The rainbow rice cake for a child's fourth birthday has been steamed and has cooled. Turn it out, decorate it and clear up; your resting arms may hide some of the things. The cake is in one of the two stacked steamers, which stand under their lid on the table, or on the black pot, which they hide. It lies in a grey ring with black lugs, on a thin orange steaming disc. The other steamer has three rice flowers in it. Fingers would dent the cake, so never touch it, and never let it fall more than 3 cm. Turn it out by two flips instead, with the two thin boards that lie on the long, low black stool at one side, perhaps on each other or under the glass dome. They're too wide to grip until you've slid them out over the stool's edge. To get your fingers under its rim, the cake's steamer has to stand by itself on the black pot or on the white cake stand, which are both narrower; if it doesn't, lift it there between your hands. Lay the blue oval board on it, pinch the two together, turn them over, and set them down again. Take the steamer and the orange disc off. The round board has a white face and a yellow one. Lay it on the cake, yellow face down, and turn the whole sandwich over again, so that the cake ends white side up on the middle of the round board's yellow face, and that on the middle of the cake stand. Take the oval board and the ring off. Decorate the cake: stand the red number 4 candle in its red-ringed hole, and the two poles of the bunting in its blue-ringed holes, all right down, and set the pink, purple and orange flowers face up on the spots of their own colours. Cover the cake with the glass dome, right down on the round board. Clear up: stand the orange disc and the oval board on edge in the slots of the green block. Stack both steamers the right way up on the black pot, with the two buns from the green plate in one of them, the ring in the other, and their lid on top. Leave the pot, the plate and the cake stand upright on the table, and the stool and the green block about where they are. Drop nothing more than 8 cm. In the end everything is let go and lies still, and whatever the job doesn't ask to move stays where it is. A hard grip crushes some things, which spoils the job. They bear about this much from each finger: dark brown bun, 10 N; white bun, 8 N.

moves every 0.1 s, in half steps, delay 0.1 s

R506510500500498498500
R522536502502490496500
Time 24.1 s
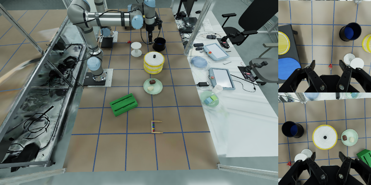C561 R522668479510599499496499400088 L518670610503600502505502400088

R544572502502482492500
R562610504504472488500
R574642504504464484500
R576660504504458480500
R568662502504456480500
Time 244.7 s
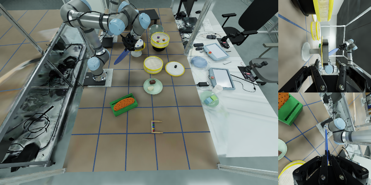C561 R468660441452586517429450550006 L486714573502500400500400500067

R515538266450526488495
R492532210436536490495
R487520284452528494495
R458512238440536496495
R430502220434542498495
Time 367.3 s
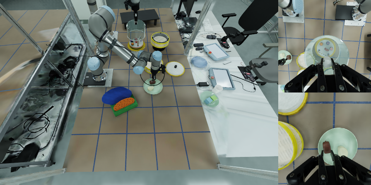C561 R531733420500600500502500400031 L488656538500600500493500600032

L496500500
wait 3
L498512500
L498524500
L498536500
L500544500
L500548498
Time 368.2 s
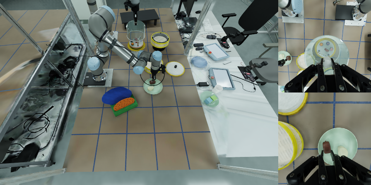C561 R531733420500600500502500400031 L488659538500600500493500600032

L500550498
L500544500
L500544500
L500546500
L500548500
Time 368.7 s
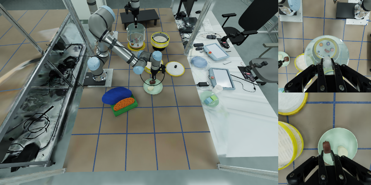C561 R531733420500600500502500400031 L488666537500600500493500600032

L500548500
L500550500
L500550500
L500546500
L500548500
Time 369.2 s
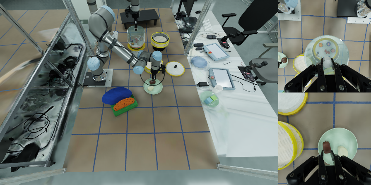C561 R531733420500600500502500400031 L488673537500600500494500600032

L500548500
L500550500
L500552500
L500552500
L500546500
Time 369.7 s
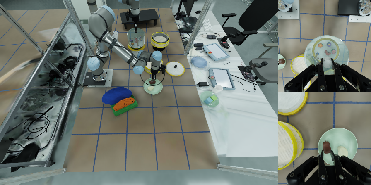C561 R531733420500600500502500400031 L487679537500600500494500600032

L500540500
L500536500
L500526500
L500518500
L500512500500500500526
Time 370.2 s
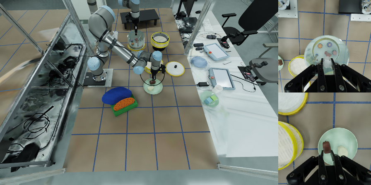C561 R531733420500600500502500400031 L487685537500600500494500600032

L500508500500500500526
L500504500500500500526
L500502500500500502526
L500502500500500502519
hold
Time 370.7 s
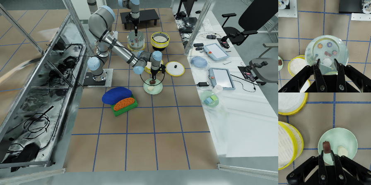C561 R531733420500600500502500400031 L487686537500600500494500600056

hold
hold
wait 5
L500470500
L500440500
L504418538
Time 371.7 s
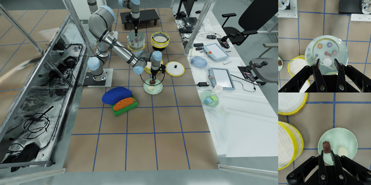C561 R531733420500600500502500400031 L488685537499600500494500600057

L508406576
L511402612
L513400636
L515400648
L515402654
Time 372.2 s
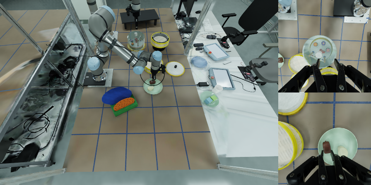C561 R531733420500600500502500400031 L489672549499600500494500600057

L511426620
L511426620
L511424624
L513416636
L513408646
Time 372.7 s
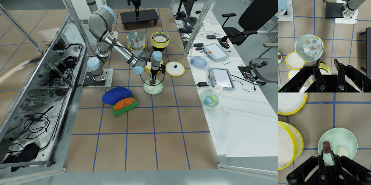C561 R531733420500600500502500400031 L491660569499600500494500600057

L513404654
L513404656
L511426620
L506450582
L502470546
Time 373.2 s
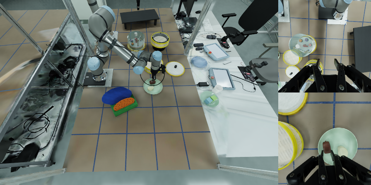C561 R531733420500600500502500400031 L494646591499600500494500600057

L500484522
L500492510
L498496504
hold
hold
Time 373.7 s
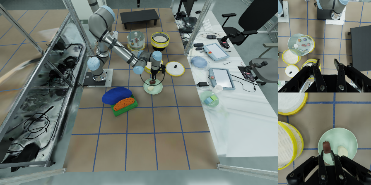C561 R531733420500600500502500400031 L494644595499600500494500600057

hold
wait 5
R504502498500488500523
R506504496500476500523
R510514496500468500523
R512524494500464500522
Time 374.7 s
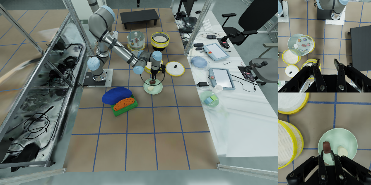C561 R532733420500600500506500400039 L494644595499600500494500600057

R510536496500472500508
R506542496500480500500
R504548498500488500500
R500552498
R500552500
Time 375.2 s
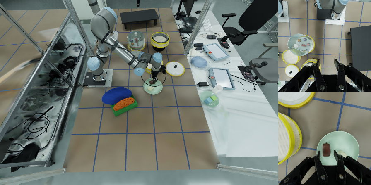C561 R533738420500600500520500402055 L494644595499600500493500600057

R498552500
R498540500
R498528500
R498516500500500500477
R498510500500500500477
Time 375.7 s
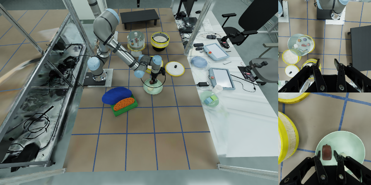C561 R533744420500600500521500402055 L494644595499600500494500600057

R500506500500500500477
hold
R500500500500500500492
hold
hold
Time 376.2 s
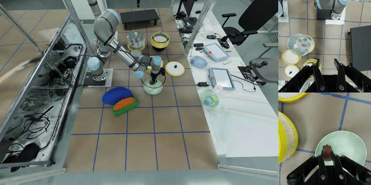C561 R533745420500600500521500402031 L494644595499600500494500600057

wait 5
R500454500
R500410500
R502386536
R504378572
R505382610
R505386632
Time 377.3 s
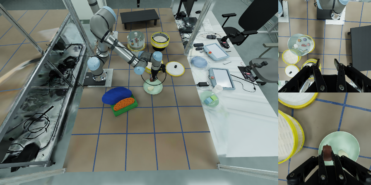C561 R533733423500600500521500402031 L494644595499600500494500600057

R503414608
R502442576
R502466544
R502482522
R502490510
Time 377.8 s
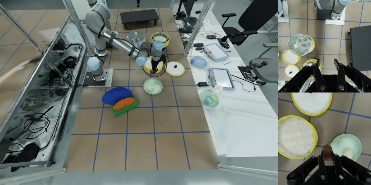C561 R533722438500600500521500402031 L494644595499600500494500600057

R502494504
R502496502
hold
hold
hold
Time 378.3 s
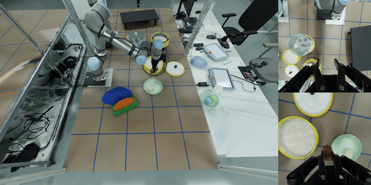C561 R533721439500600500521500402031 L494644595499600500494500600057

hold
R506504526
R517514596
R521526690
R518538774
R509534738
R496536750
R487530708
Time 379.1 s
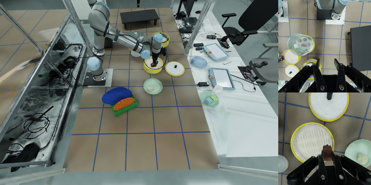C561 R536724465501600500521500402031 L494644595499600500494500600057

R487524652
R489518598
R492512554
R496508526
R498506512
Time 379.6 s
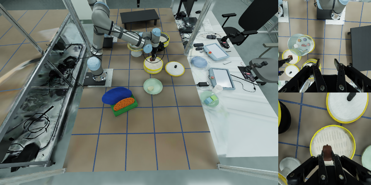C561 R535727487501600500521500402031 L494644595499600500494500600057

R498504504
R498504502
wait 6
R500514498
R500526498
R502536498
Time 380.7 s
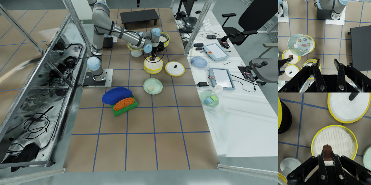C561 R534727488500600500521500402031 L494644595499600500494500600057

R502542500
R502546500
R502548500
R504548500
R504546500
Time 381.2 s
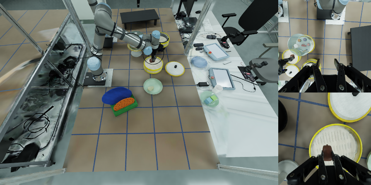C561 R535734488500600500521500402031 L494644595499600500494500600057

R502534500
R502522500
R500512500500500500522
R500506500500500500522
R500504500500500500522
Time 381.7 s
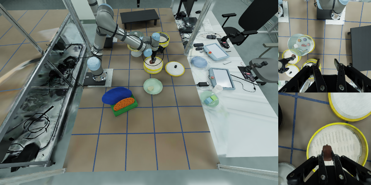C561 R535738488500600500521500402031 L494644595499600500494500600057

R500502500500500500521
R500502500500502500507
hold
hold
hold
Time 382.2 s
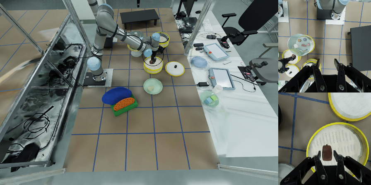C561 R535739488500600500521500402053 L494644595499600500494500600057

hold
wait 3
R500458500
R500418500
R498394464500498500505
R496382426502498500505
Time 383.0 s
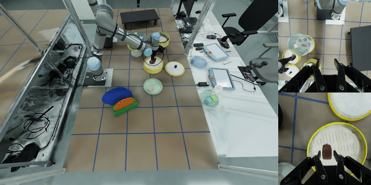C561 R535736488500600500520500402053 L494644595499600500494500600057

R496408428502498500505
R496436444
R498462466
R498478484
R500488494
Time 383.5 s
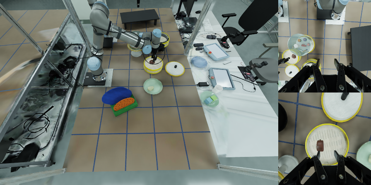C561 R534724479499600500520500402058 L494644595499600500494500600057

R500492498
R500494500
R500496500
R500496500
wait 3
R502500490
R508506460500496500500
R513516414500492500500
R517526360500488500500
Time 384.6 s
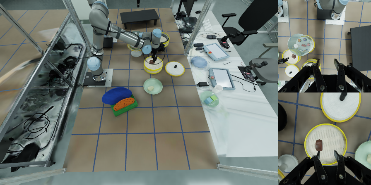C561 R534723477500600500521501402058 L494644595499600500494500600057

R517536308500484500500
R509544264500480500500
R496548234500476500500
R491540290500482500500
R477542282500480500500
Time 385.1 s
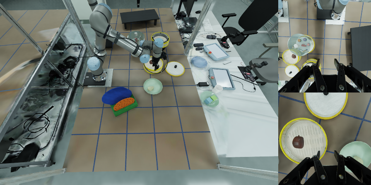C561 R536728448500600500530500404058 L494644595499600500494500600057

R465542282500480500500
R453544274500478500500
R445542282500480500500
R443538310500482500500
R451530356500486500500
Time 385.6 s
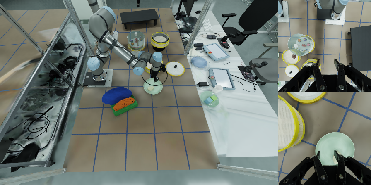C561 R531733415500600500540500408058 L494644595499600500494500600057

R465520406500490500500
R480514446
R490508474
R496506488
R498506496
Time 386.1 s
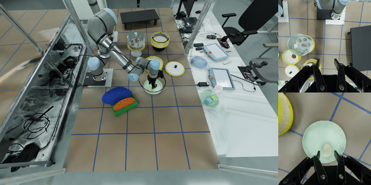C561 R526736401500600500544500410058 L494644595499600500494500600057

R498504498
R498504500
R500504500
hold
hold
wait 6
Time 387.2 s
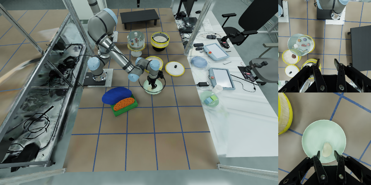C561 R526737400500600500544500410058 L494644595499600500494500600057

hold
R498500498500514500500
R496502496500528500500
R496504496500540500500
R494504496500548500500
R494512496500540500500
R494518498500528502500
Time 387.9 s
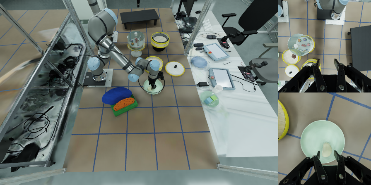C561 R526737400500600500531500405058 L494644595499600500494500600057

R496524498500516502500
R496526500500508502500
R496526500
R496524500
R496522500
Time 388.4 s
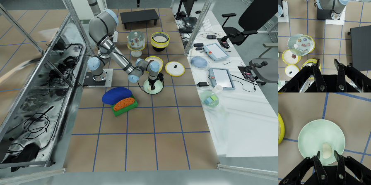C561 R526740399500600500522500402058 L494644595499600500494500600057

R496520500
R498518500
R498516500
R498514500
R496514500
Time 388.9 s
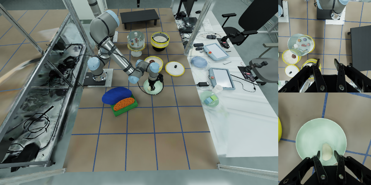C561 R526743399500600500522500402058 L494644595499600500494500600057

R496512500
R496512500
R496512500
R496510500
R496510500
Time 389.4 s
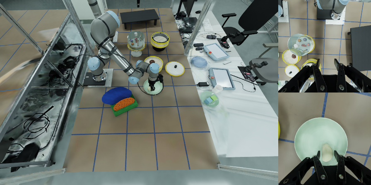C561 R526744399500600500522500402058 L494644595499600500494500600057

R496510500
R496510500
R496510500
R498510500
R498510500
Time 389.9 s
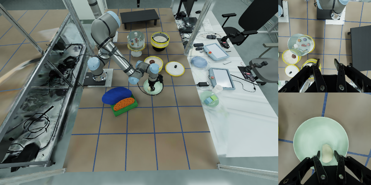C561 R526745399500600500522500402058 L494644595499600500494500600057

R498510500
R496508500
R496506500
R496504500500500500487
R496502500500500500487
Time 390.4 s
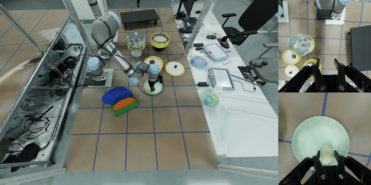C561 R526747399500600500522500402058 L494644595499600500494500600057

R496502500500500500487
hold
hold
hold
hold
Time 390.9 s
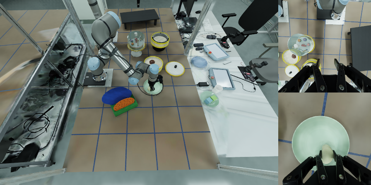C561 R525747399500600500522500402045 L494644595499600500494500600057

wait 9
R502500500500500500491
R502500500500500500491
R502500500500500500491
hold
hold
